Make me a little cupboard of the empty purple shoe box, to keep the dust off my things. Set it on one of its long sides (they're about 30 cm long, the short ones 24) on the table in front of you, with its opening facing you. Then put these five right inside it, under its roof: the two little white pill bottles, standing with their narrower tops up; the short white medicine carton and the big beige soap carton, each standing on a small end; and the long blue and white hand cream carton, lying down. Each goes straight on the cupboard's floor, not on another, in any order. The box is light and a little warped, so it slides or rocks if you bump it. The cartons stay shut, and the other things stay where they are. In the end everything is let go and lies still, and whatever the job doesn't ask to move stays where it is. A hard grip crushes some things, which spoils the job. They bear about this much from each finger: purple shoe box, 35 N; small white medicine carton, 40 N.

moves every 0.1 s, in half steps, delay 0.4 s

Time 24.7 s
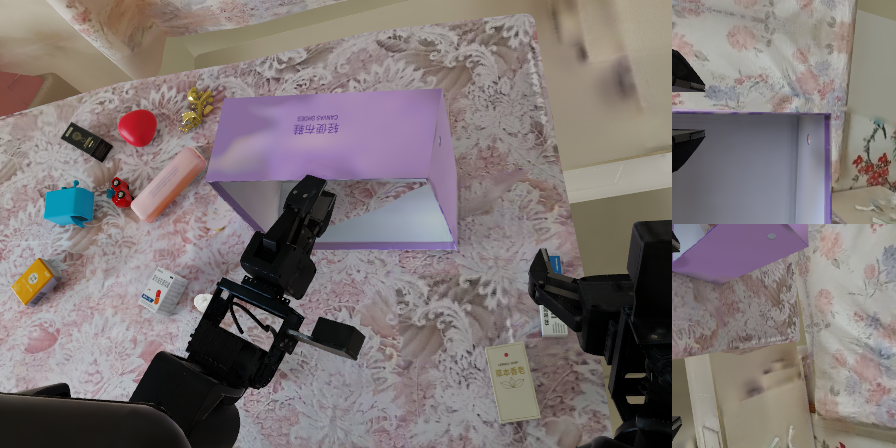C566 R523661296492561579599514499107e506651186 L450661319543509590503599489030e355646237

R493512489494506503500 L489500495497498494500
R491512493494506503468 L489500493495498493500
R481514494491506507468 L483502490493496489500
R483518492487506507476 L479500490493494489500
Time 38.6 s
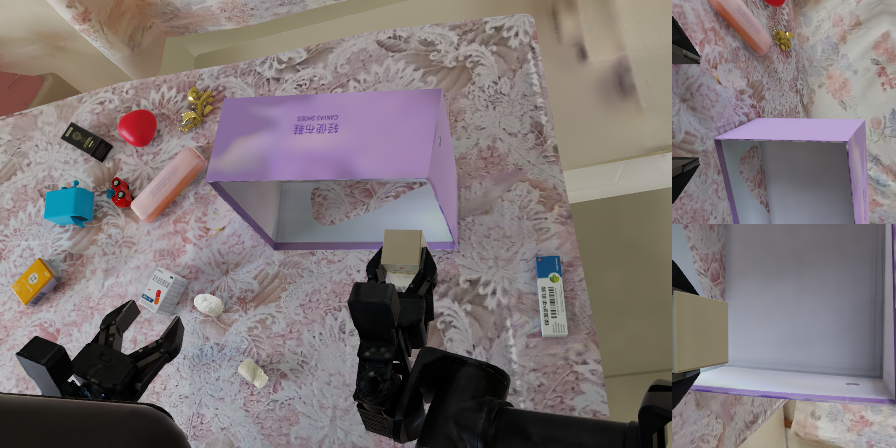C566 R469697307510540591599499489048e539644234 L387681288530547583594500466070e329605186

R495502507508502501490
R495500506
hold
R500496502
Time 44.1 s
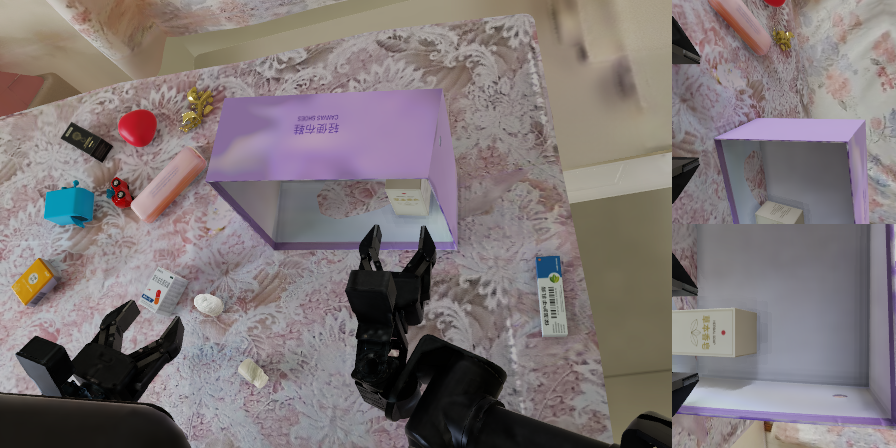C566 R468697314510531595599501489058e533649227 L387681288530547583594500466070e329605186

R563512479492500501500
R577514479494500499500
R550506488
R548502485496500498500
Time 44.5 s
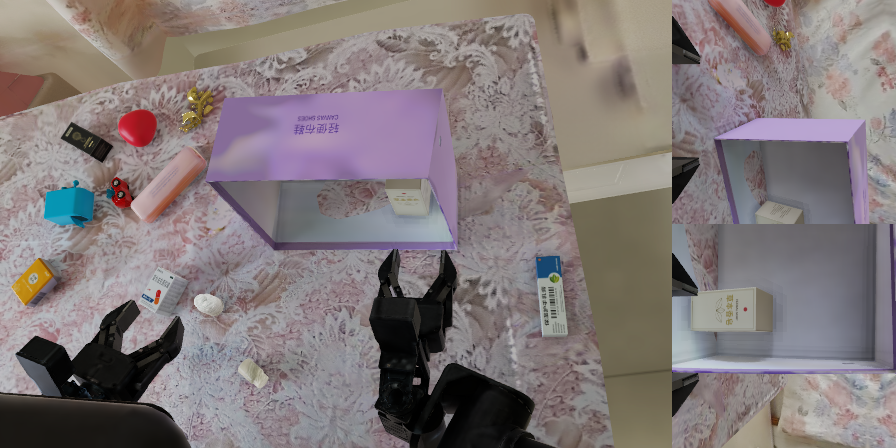C566 R475698306509534594600500490058e541646221 L387681288530547583594500466070e329605186

R559496481494498499500
R575498476494498499500
R548498487
R543504477496498500500e525476473
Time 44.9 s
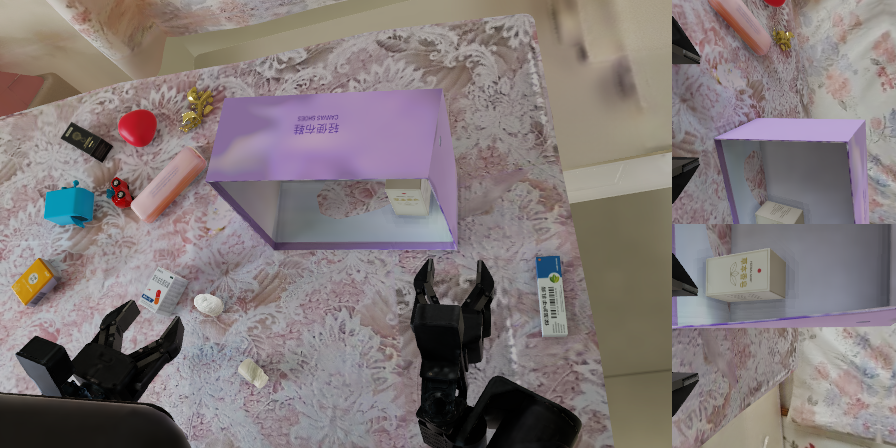C566 R486700302509537592600500490058e549642216 L387681288530547583594500466070e329605186

R549506463496496502500e532468465
R564514451494496499500
R540510468
R532510469496498498500
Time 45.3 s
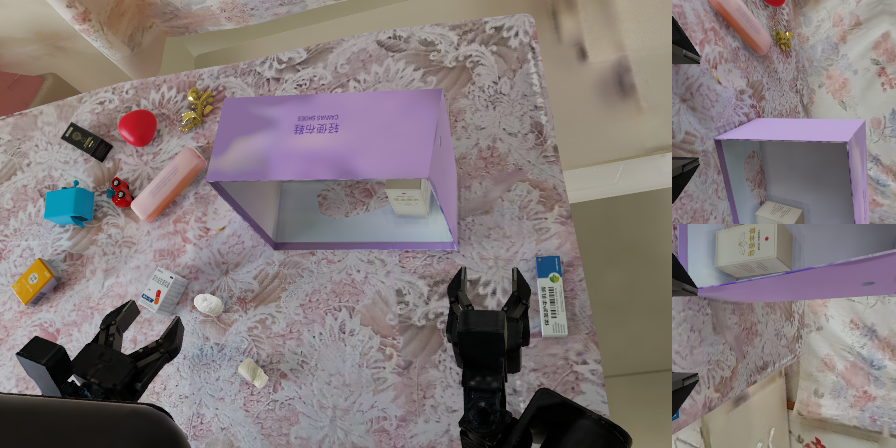C566 R497700299507540591600500492058e557635213 L387681288530547583594500466070e329605186

R528512463496496500500
R533516459496496500500
R528514465
R523512472496498498500
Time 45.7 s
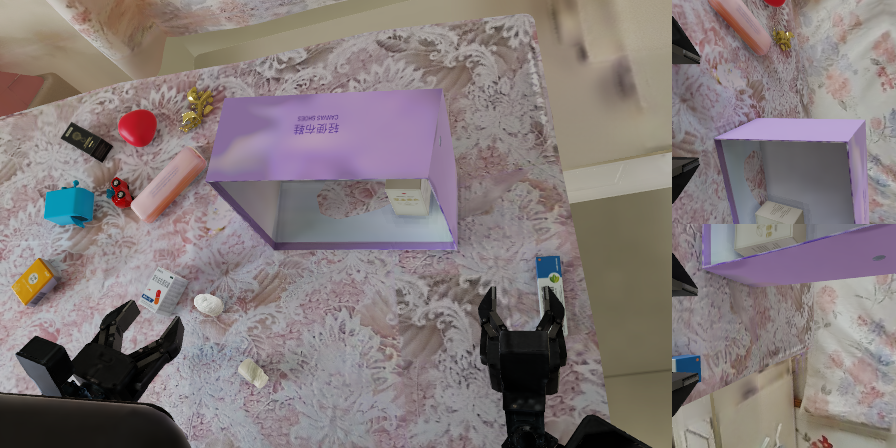C566 R506702292504542590600500495058e562629208 L387681288530547583594500466070e329605186

R512508483
R512504487
R510504487
R512508485
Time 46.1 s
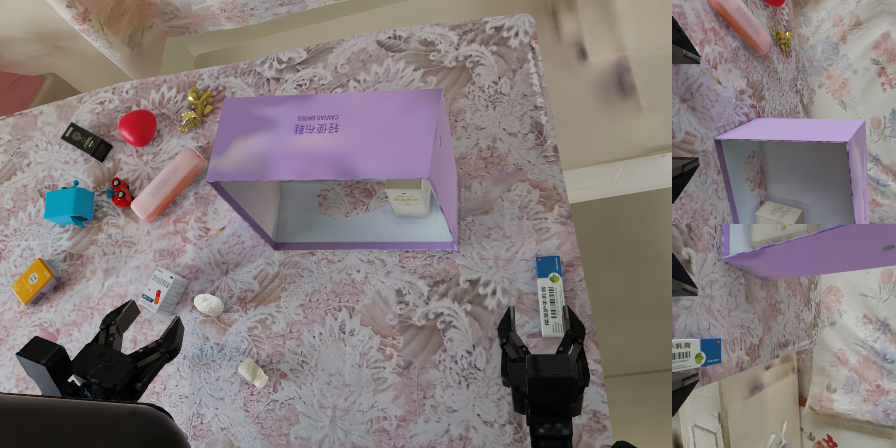C566 R511704285502544590600500497058e565626206 L387681288530547583594500466070e329605186

R510506487498498500500
R509504489
R509504491
R509504491
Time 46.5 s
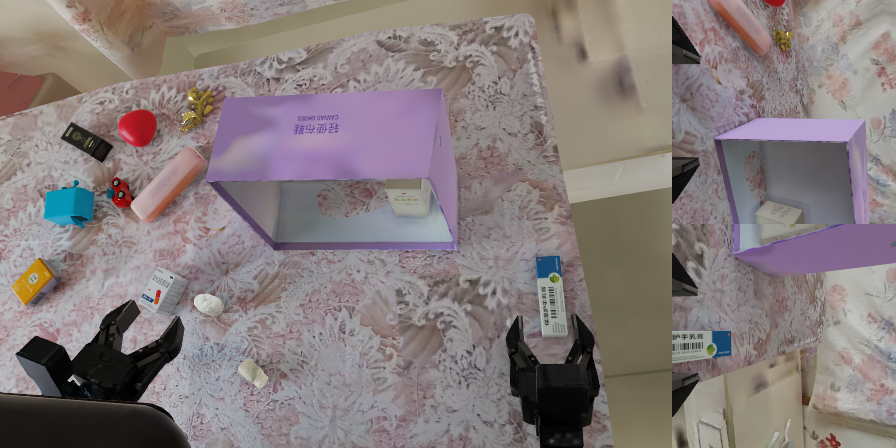C566 R513705283502545589600500497058e566624205 L387681288530547583594500466070e329605186

R509504489
R505502493
R502502496
hold
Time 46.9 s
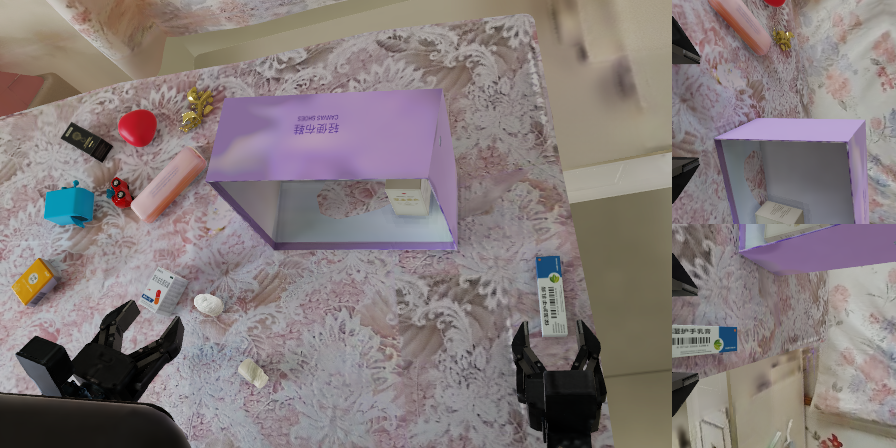C566 R515705281501545589600500498058e566623204 L387681288530547583594500466070e329605186

hold
hold
R503520512
R505536525
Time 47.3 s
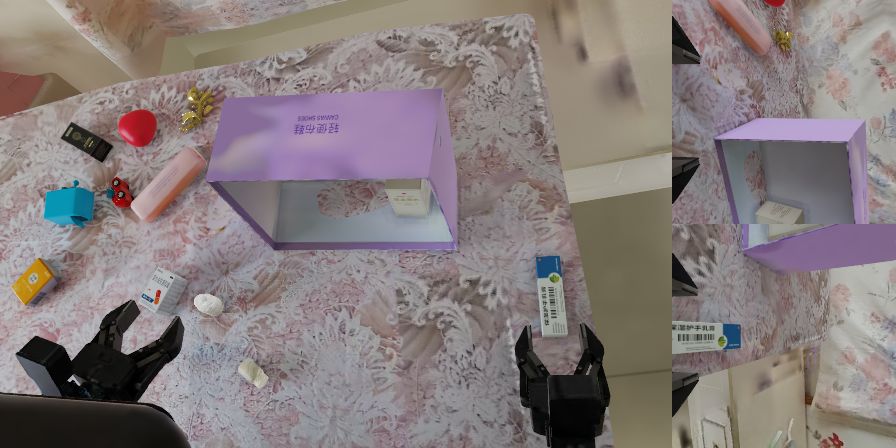C566 R515706280501545589600500498058e566624204 L387681288530547583594500466070e329605186

R503522523
R503516525
R501520524
R501518524
R501514522
R502512518
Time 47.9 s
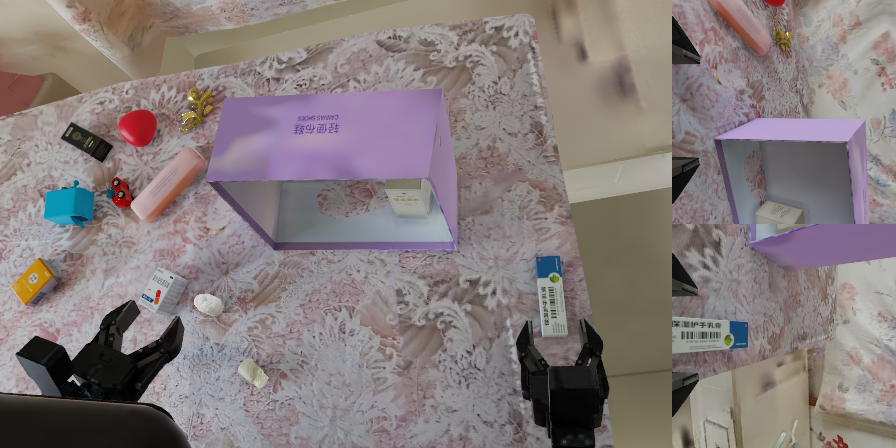C566 R516711283501546589600500499058e564627205 L387681288530547583594500466070e329605186

R502508516
R500506514
R500504514
R501504512
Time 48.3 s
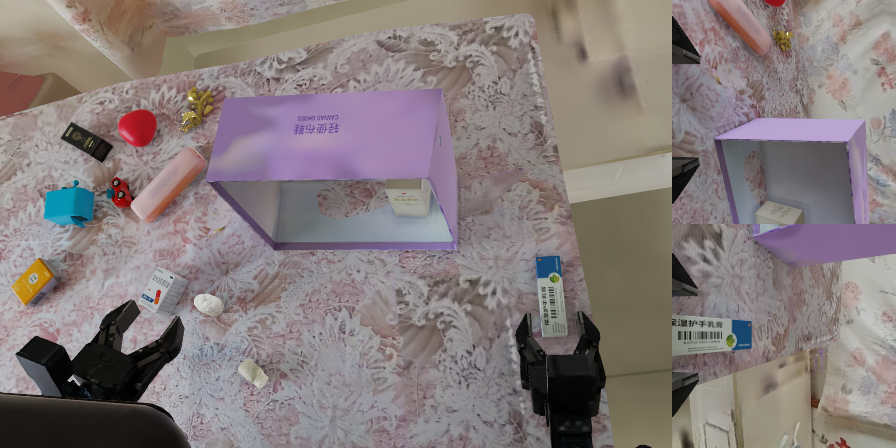C566 R516715286501546589600500499058e562630206 L387681288530547583594500466070e329605186

R501506512
R501506512
R501500510
R501496508
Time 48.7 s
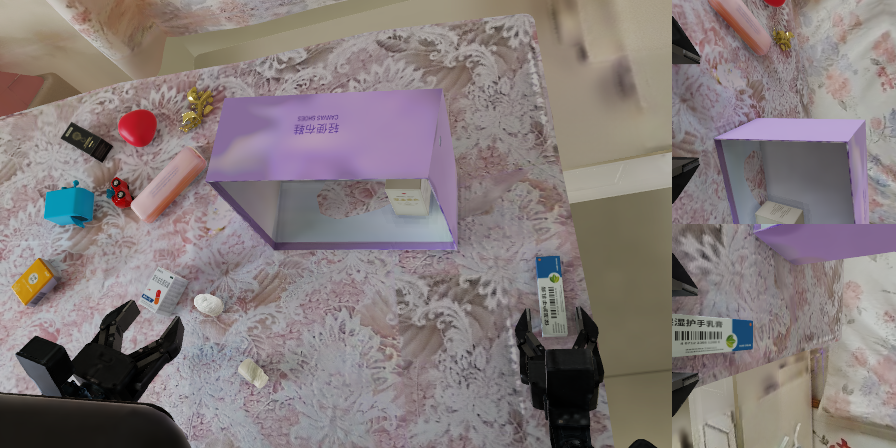C566 R516717288501546589600500499058e560631207 L387681288530547583594500466070e329605186

R501496506
R501496506
R501496506
R502498504
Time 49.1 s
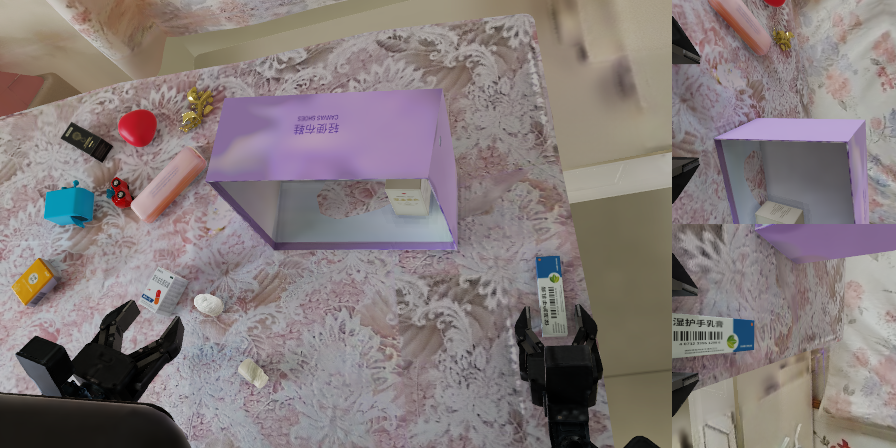C566 R516718289501546589600500499058e559632207 L387681288530547583594500466070e329605186

hold
hold
hold
R500500500500500500460
R500500500500500500460
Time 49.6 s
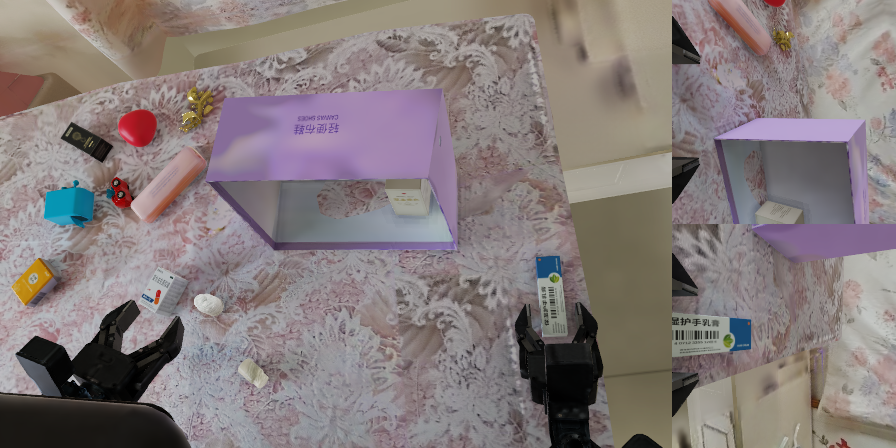C566 R516718289501546589600500498058e559632207 L387681288530547583594500466070e329605186

R500500500500500500460
R500500500500500500470
R500500500500500500470
R500500500500500500470
hold
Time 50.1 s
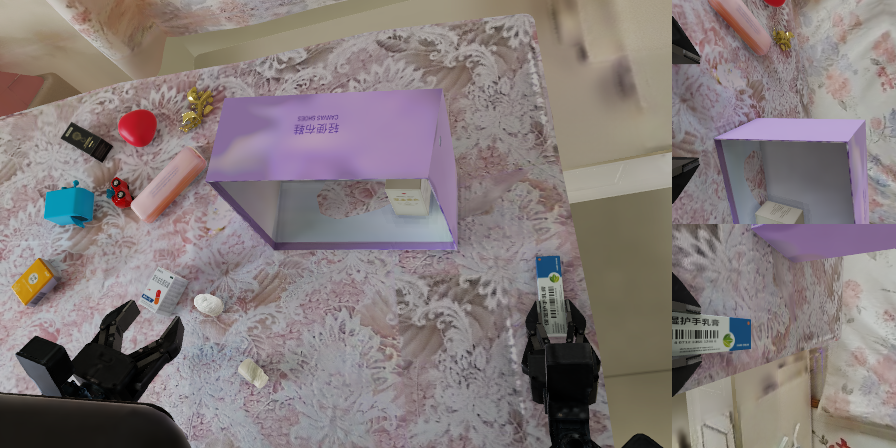C566 R516718289501546589600500498031e559632207 L387681288530547583594500466070e329605186

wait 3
R494476499500498500490
R490450499
R464452496500488500490
R441468491500478500490
R447482490500482500490
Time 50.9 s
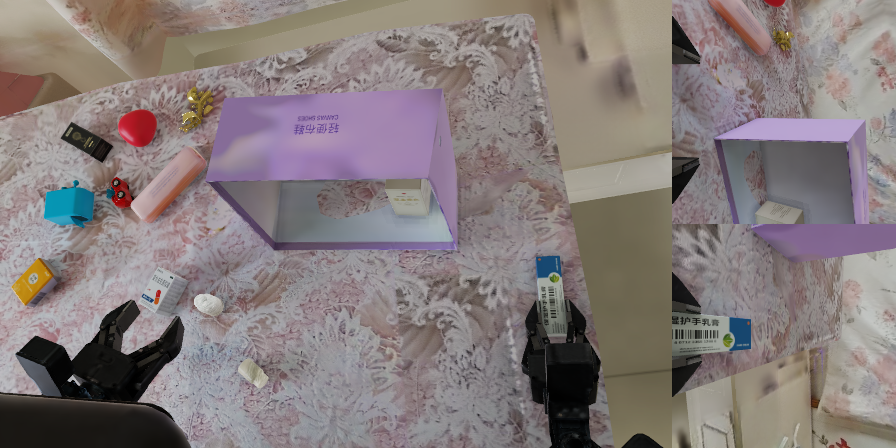C566 R516717289501546589600500498031e560632207 L387681288530547583594500466070e329605186

R447492490500482498490
R433500490500478498490
R423502491500476500490
R448500494500484502490e491512495
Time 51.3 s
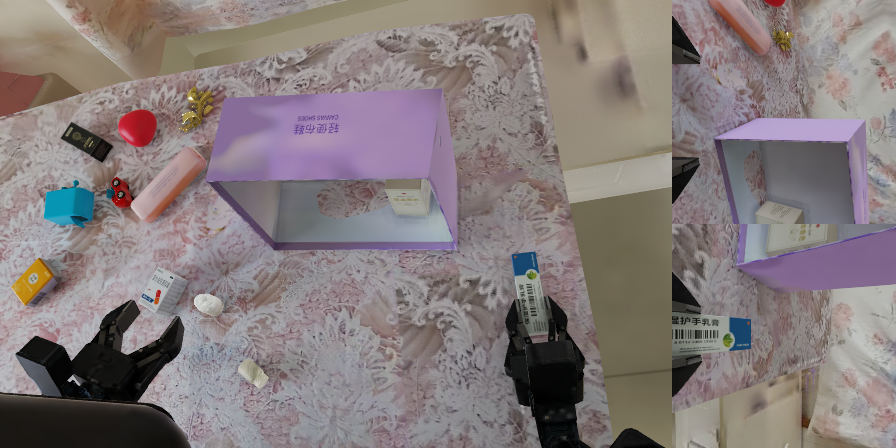C566 R508709289493545589600500508031e563628208 L387681288530547583594500466070e329605186

R449500502500482502490e490510497
R437502507498478500490
R430498510500476500490
R431494522502474502490
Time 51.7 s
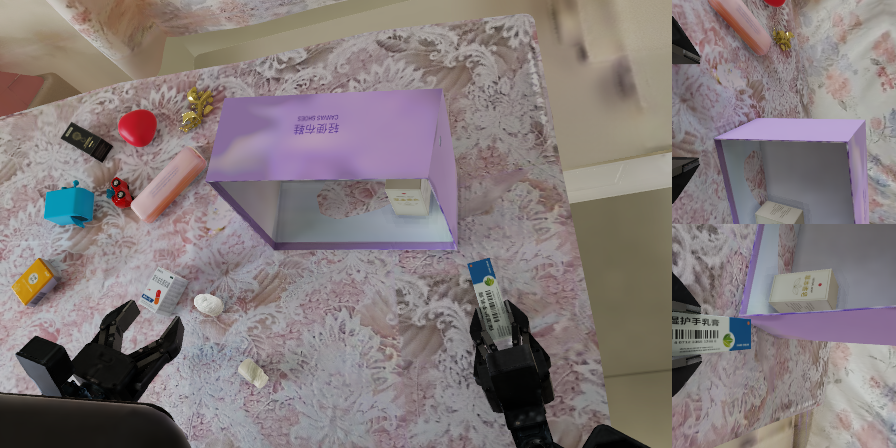C566 R496709287480545587597499522031e562629209 L387681288530547583594500466070e329605186

R433498526500472504490
R440496531500474504490
R440496533500476502490
R436498535502476500490e475522523
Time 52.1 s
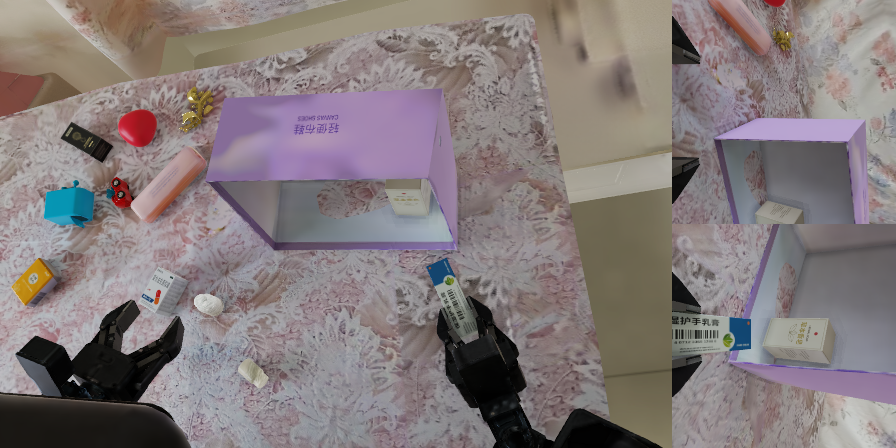C566 R483709289466545583592500538031e560632211 L387681288530547583594500466070e329605186

R433498537502476500490e471524525
R463498524500488502490
R461498524502486500490
R445504526500480498490
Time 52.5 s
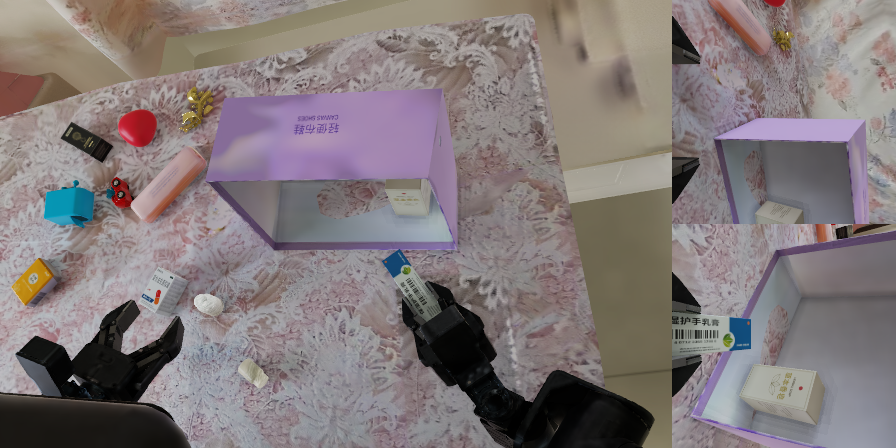C566 R470709295450545574583502555031e557635217 L387681288530547583594500466070e329605186

R432500532500478500490
R451498525502484500490
R451502523502486498490
R443508520500482498490
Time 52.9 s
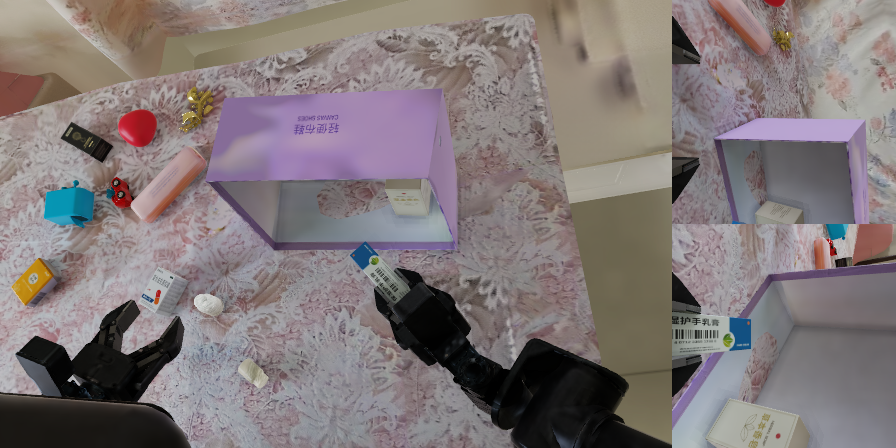C566 R460709300440544567575502566031e552638222 L387681288530547583594500466070e329605186

R441504521500482498490
R456504519500486498490e465516520
R471502511500492498490e475512509
R477502509500496500490
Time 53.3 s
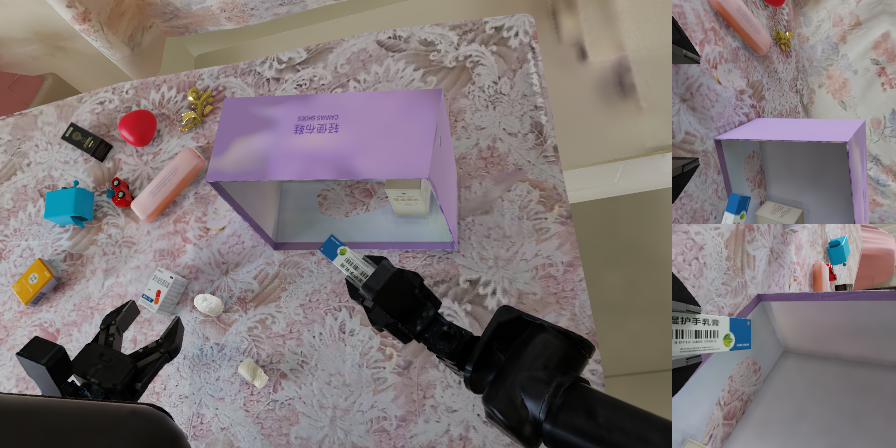C566 R449709305432544559566502575031e546642229 L387681288530547583594500466070e329605186

R477506507500494498490
R479504508500494498490
R481502504500494500490
R486504502
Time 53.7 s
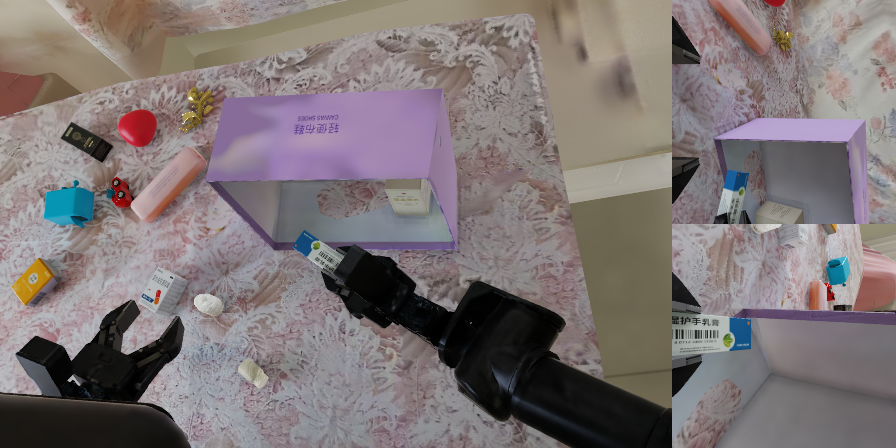C566 R440710308428545553559501580031e540644233 L387681288530547583594500466070e329605186

R488502503500496500490
R488502501
R488502503500496498490
R488502501
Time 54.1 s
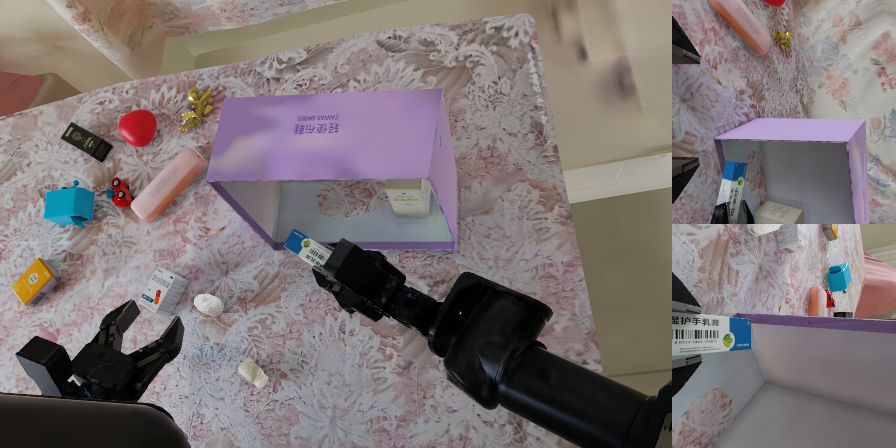C566 R437710310426545550557501582031e537645236 L387681288530547583594500466070e329605186

R490502501500496498490
R494504497
R498504498
R498504496
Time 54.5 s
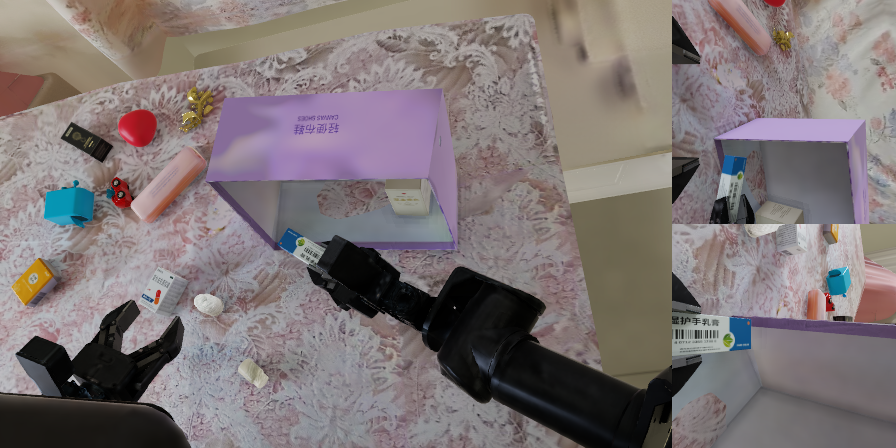C566 R435710311425545549555501584031e535645237 L387681288530547583594500466070e329605186

R498504496
R498502496
R500502496
hold
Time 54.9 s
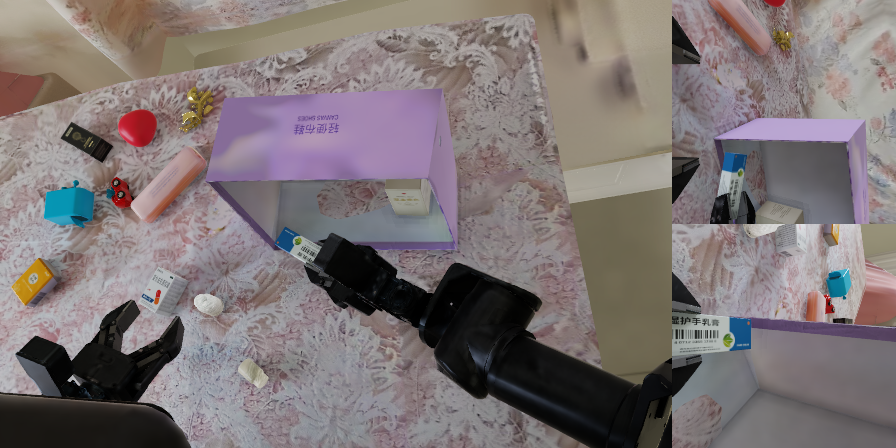C566 R434710311425545548554500584031e535645238 L387681288530547583594500466070e329605186

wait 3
R500504520
R499506540
R499502558
R501498564
R499500562
R498498552
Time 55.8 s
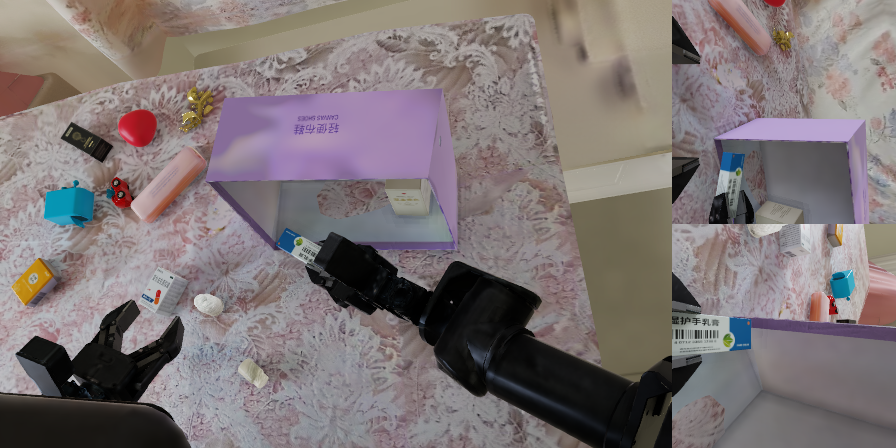C566 R434712312425546547553500585031e534645239 L387681288530547583594500466070e329605186

R499498542
R499498526
R499498522
R500500520
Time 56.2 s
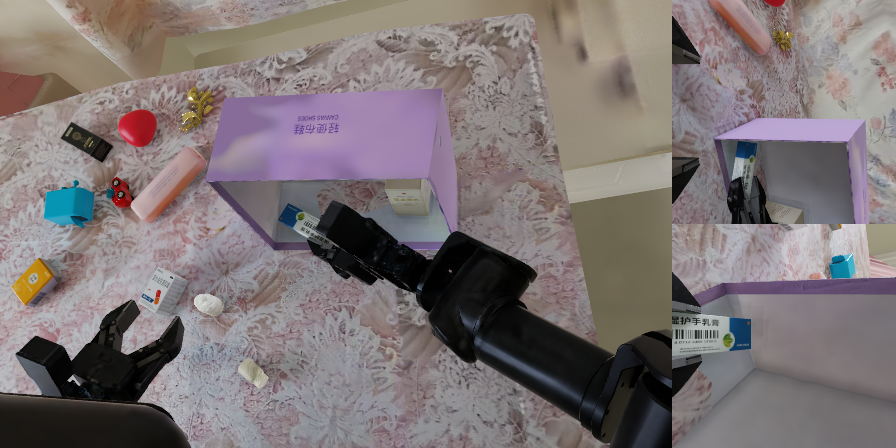C566 R434713323425546547553500585031e528645244 L387681288530547583594500466070e329605186

R499498522
R498498520
R498498516
R501498512
